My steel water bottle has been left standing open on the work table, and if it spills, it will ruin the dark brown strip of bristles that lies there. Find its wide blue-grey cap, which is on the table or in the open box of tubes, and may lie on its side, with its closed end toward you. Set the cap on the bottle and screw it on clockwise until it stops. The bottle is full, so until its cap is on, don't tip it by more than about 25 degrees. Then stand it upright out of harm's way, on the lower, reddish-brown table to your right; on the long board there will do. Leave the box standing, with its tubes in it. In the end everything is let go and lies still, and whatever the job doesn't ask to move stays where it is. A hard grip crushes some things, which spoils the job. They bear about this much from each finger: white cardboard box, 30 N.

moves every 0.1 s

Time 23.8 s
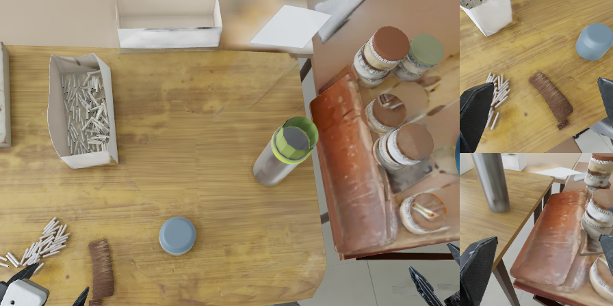C570 R615676265457527586590502544083e621689196 L460679255537556574590498457082e473669190

R491505511498498500500 L504503501502500499500
R482510522496497499500 L509507503503500498500
R476513528494495499500 L513509504504501497500
R473516528493495499500 L519512506505503496500
R473517529493495500500 L522515506506503495500e507513490
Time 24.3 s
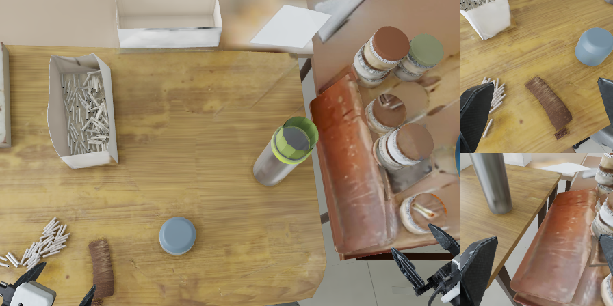C570 R608679275454531583588503548083e624689204 L463683256537550578591497459082e474673188

R472517527494495500500 L524516507506503495500e508514490
R472517527494496500500 L527516508506504496500
R471517526495497499500 L528516508507504496500
R471517525495497499500e503498526 L527516507507503496500
R470518524495498499500e501499524 L528517507506503496500
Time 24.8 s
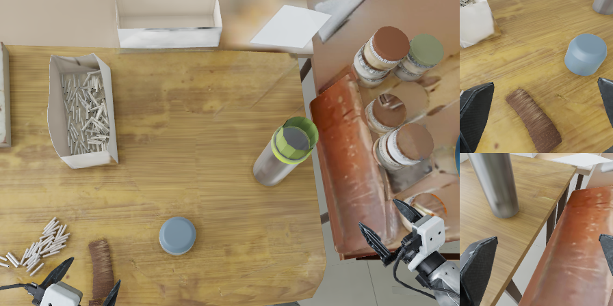C570 R596686287451537579586505551083e626691218 L472690259541540582590495457082e479682184

R468515524 L528517507506504497500
R467513524 L528516507505504498500
R466514521500501501500 L527517507505504499500
R465514520501503500500 L528517506504503500500
R465512518502503500500 L527517506504503500500
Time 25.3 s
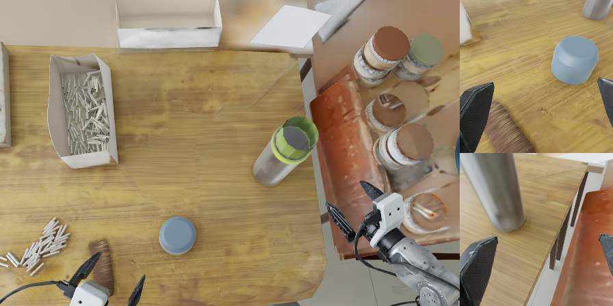C570 R583692297452538579587506549083e622695229 L482697261544532584589495455082e484690183

R462511514505504500500 L528517506504504500500
R461511512507507500500 L529517506504504500500
R464507509509508499500 L528516505503504501500
R468502505511509499500 L526514504502504501500
R472500502511509499500 L523511503502504501500
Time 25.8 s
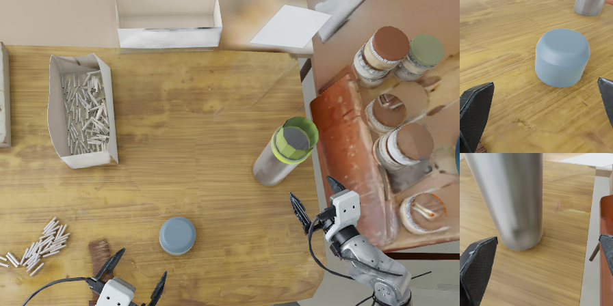C570 R568698301462532587592504539083e610704234 L491705263546528584588497453082e489696182

R474497500511508500500 L520509503502503501500
R480496500509506500500 L517506502502503501500
R484495498509506500500 L514503502502503501500
R486494497508505501500e494504498 L512501501501503501500
R486493496508504501500e495502499 L510500501
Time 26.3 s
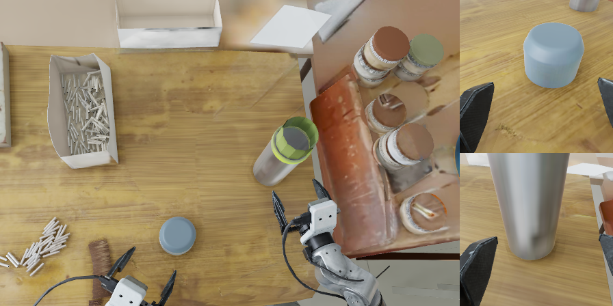C570 R561700301472524593596500529083e603709232 L495707264547528584587498451082e491698182

R487492496507503501500 L509500500
R489493497506503502500 L509500500
R490493497506502502500 L509499500
R491493497506502501500 L509499501
R491493497506502501500 L508500501
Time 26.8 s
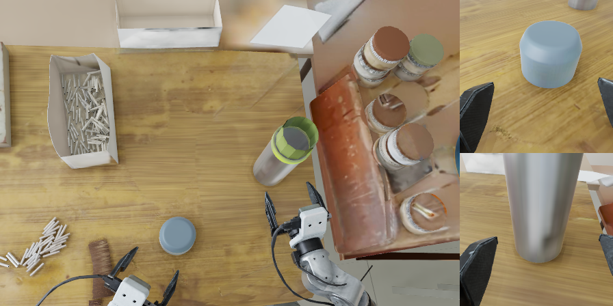C570 R558700300476519595597499524083e601710232 L496708264547528584587498451082e491698182

R492493498505501501500 L507499500
R495493499504500502500 L507498500e498495498
R496492499503500502500 L506498500e497495498
R496491499503499502500 L506498500
R496492499 L506497500
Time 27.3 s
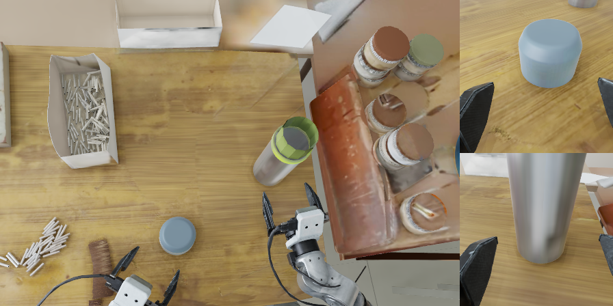C570 R557700300478517596597499523083e600710231 L497709265547529584587500451082e491697182

R496492499 L506497500
R497492499 L506497499
R497492499 L506497499
R497492499 L506498499
R497492499 L506497500
R497492499 L506497500
R497492499 L506497500
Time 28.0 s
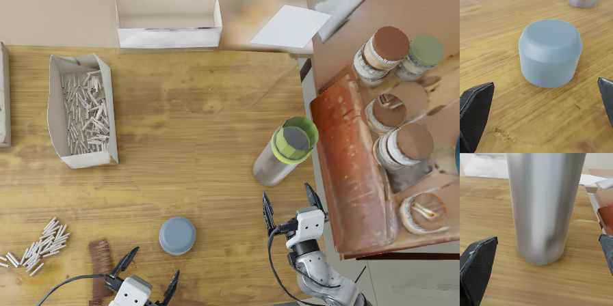C570 R557699300478516596597499523083e601710231 L497709265547529584587500451082e491697182

R497494499 L506497500
R498496500 L506497500
R499497500 L506497500
R499498500 L506497500
R499498500 L506498500
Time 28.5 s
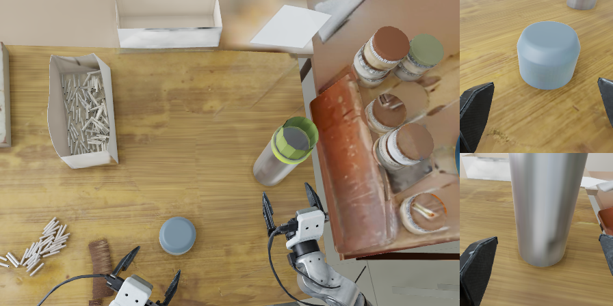C570 R557699300477515596597499523083e601710231 L497708265548528583587499450082e491697182

R499498500 L504499499
R499498500 L502500499
R499498500
R499498500
hold
R499498500
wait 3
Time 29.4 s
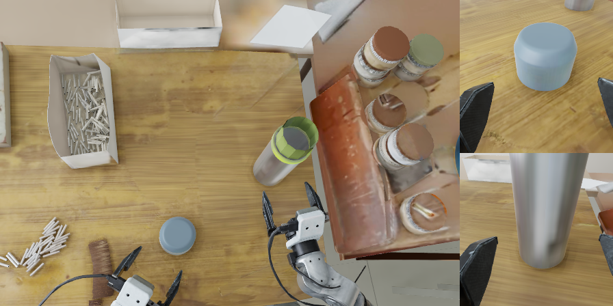C570 R557698300477514596597499523083e600710232 L498708264548528583587499450082e491697182

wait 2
R496499513 L508503511501500501500
R493498524 L515505520
R495500522 L513506518
R498506520 L511508515
R498506520 L509508516
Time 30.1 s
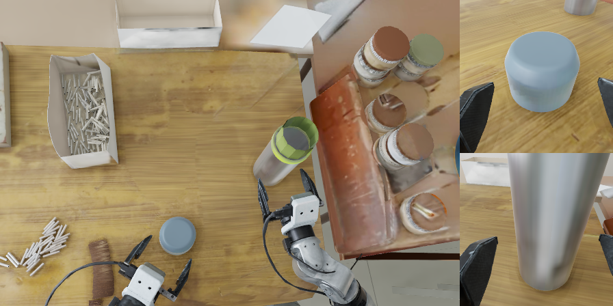C570 R554697307476514596597499524083e597709237 L503709271549526583586500450082e489700186

R497505522 L510508517
R499503518 L508508514
R500502515 L505508511
R501501513 L503507509
R501501511 L502506508
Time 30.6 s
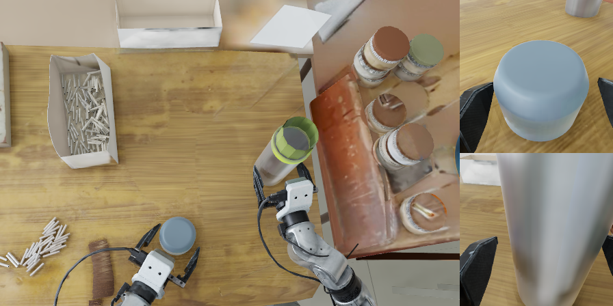C570 R553699313476515596597499524083e595708241 L506711276549526583586500449082e488703191

R501500510 L502505507
R501500509 L502504507
R501499509 L502504507e494499506
R501499509 L501504507e494499506
R501498507 L501503505
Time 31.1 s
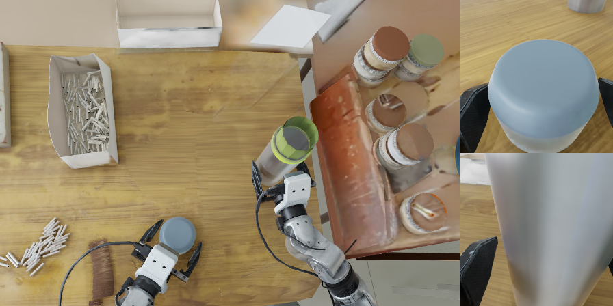C570 R552700316476515596597499524083e595707243 L508713278548528583586500450082e487704194

R502498505 L501500504
R502498503 L500500502
R502497502 L499500502
R502497502
R502497502
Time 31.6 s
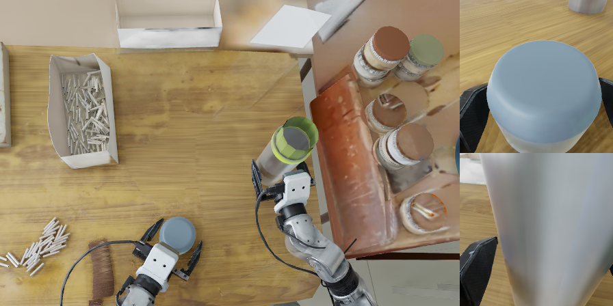C570 R552700317476516596597499524083e594707243 L508713279548528583587500450082e487704194

R502497502
R502497502
R502497502
R501497502
hold
hold
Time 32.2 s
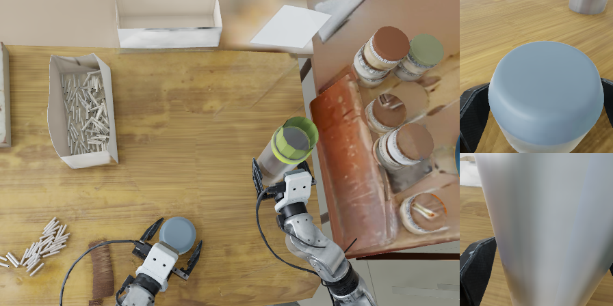C570 R552699317477515596597499523083e594707243 L508713279548528583587500450082e487704194

hold
hold
R500500500500501500460 L500500500500500500460
R500500500500501500460 L500499500500500500460
R500500500500500500460 L500500500500500500460
R499500499500500500460 L500500500500500500460
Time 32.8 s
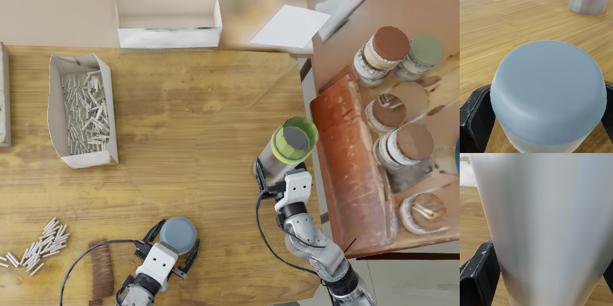C570 R553699317478514596597499522069e594707243 L508713279548528583586500450071e486704195

R499500499500500500460 L500500500500500500460
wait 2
L500486507503499499490
L500473514506498498490
L500463518507498498490
L499474512505498499490
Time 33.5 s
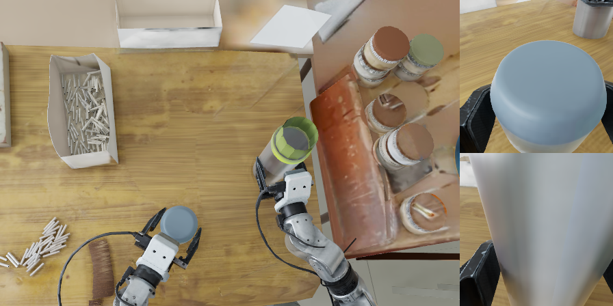C570 R553699317478514597598499522069e594707243 L508704284547521586587502451071e485705200

L500475511504498499490
L502471514504497499490
L504463518506497499490
L503476511503498499490
L503478511502498499490e490492520
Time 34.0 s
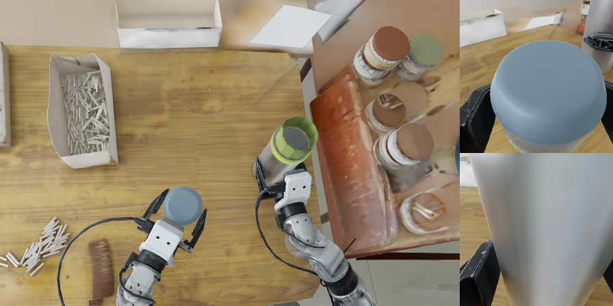C570 R553699317478514597598499522069e594707243 L509691290544514589589504455071e481705211

L505473514502497499490e488489527
L508464518504497498490
L506479511501498497490
L506481511500497498490
L507477515500496499490
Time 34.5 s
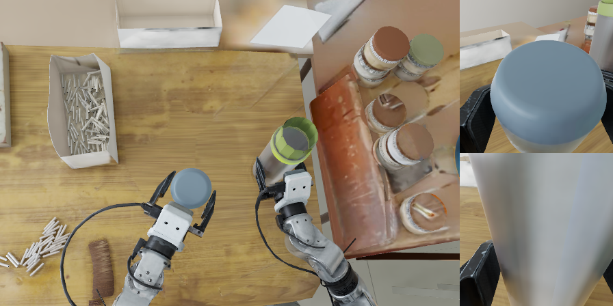C570 R553699317478514597598499522069e594707243 L512678296541507591591505458071e478701223

L511468519501496499490
L507483513498497499490
L508485513497497499490
L511480515498496499490
L515470518500496499490
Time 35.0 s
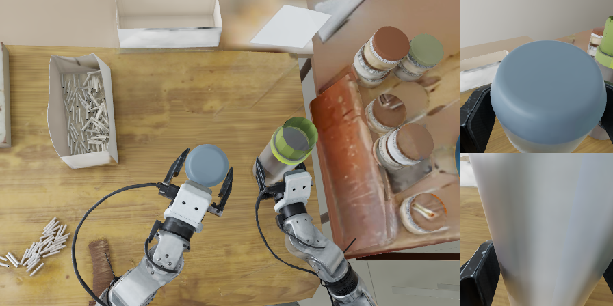C570 R553699317478514597597499522069e594707243 L517664303538503593592506462071e479693239

L510484513498497499490e503480523
L512486514496497499490e506479523
L515480516497496499490
L522470518498496498490
L513485514497496499490
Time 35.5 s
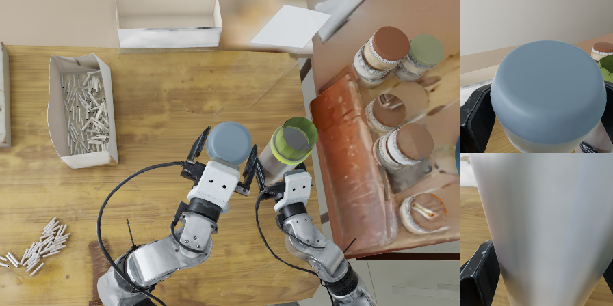C570 R553699317478514596597499522069e594707243 L525654308534503594594504466071e484682252

L516487513495496500490
L520483514495495500490
L529475516495495499490
L517487513496495499490
L520491512494494500490
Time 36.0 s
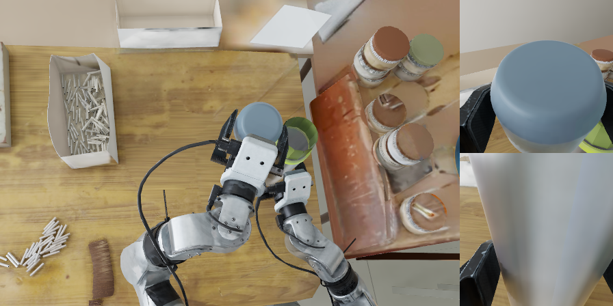C570 R553699317478514596597499522069e594707243 L534647313528509596596502472071e494672261

L525491510493493500490e536480516
L534487510492493500490e543476516
L521493508494494501490
L514498506494493502490
L515501503495494501490
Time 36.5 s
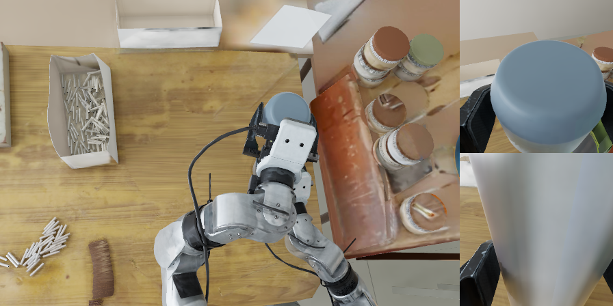C570 R553699317478514596597499522069e594707243 L545645316521519596598501479071e506665265

L518501501495496500490
L514500501496496500490
L511499501497496500490
L510498500498497501490e518496501
L508497500498498501490e516497500
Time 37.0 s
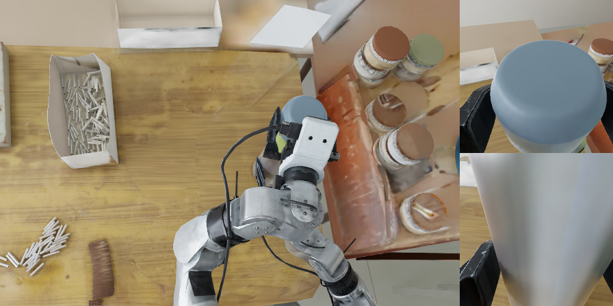C570 R553699317478514596597499522069e594707243 L552648316518526595598500482071e513663266

L506495500
L502493501500496500490
L505494500500497500490
L505494500
L502494501
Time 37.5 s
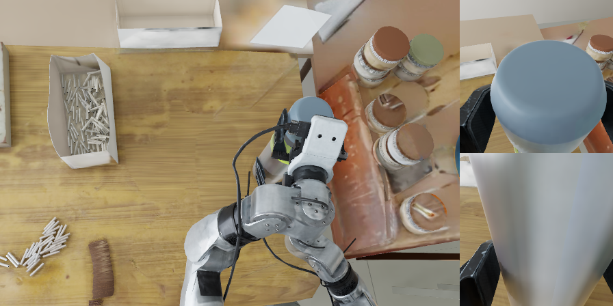C570 R553699317478514596597499522069e594707243 L554648317516529594599499484071e517663266

L501494500
L501493500
L501493499
L501493499
L501493499
L501493499
L501493499
L500495500
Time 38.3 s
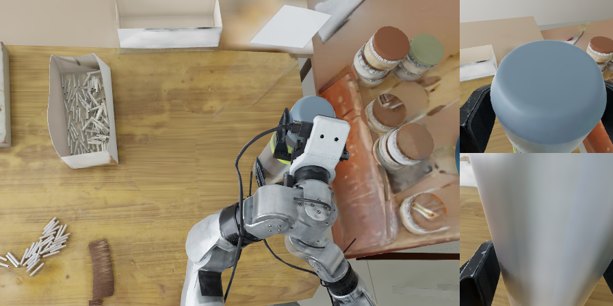C570 R553699317478514596597499522069e594707243 L554647316515528595599499484071e517662266

L500497500
hold
hold
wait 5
L500507500
L500514499501500501490
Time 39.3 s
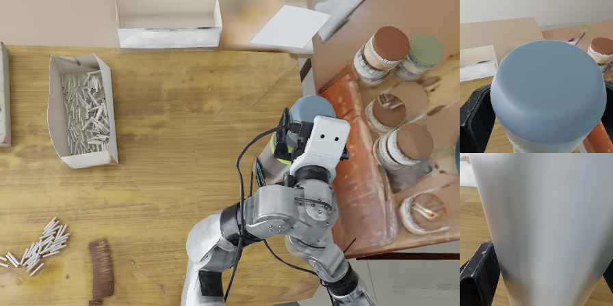C570 R553699317478514596597499522069e594707243 L554648317514528595599500485071e517663266

L501520499
L501519498
L501519499
L501519499
L502520499
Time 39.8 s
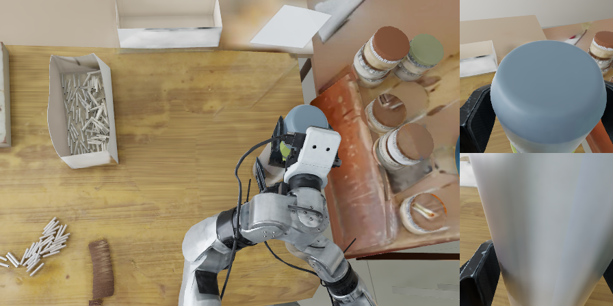C570 R553699317478514596597499522069e594707243 L554656316514527595599500485071e516671266

L501525500
L500519500
L500509499e503512498
L500507499e503510498
L500507500
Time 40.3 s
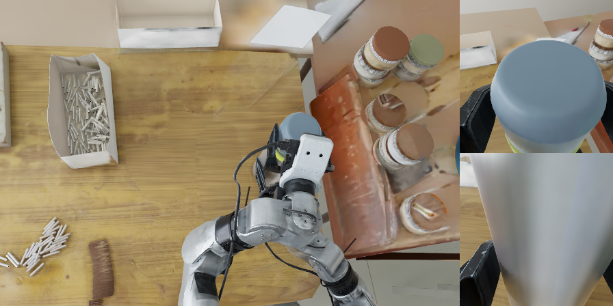C570 R553699317478514596597499522069e594707243 L554663316514527595599501486071e516677265

L501508500
L500508500
L500508500
L500509499
L501512500
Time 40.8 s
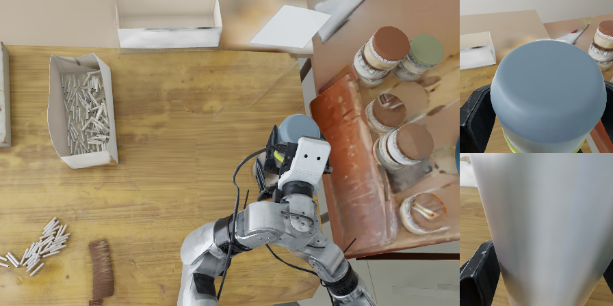C570 R553699317478514596597499522069e594707243 L554664316514525596599500486071e516679265

L501512500
L501512500
L501512500497501501490
L501512500497501501490
L501512500497501502490
L501512500497501502490
L501512500497501502490
L501512500497501502490
L501512500497501502490
L501512500497501502490
L501512500497501502490
L501512500497501501490
L501512500497501501490
L501512500497501502490
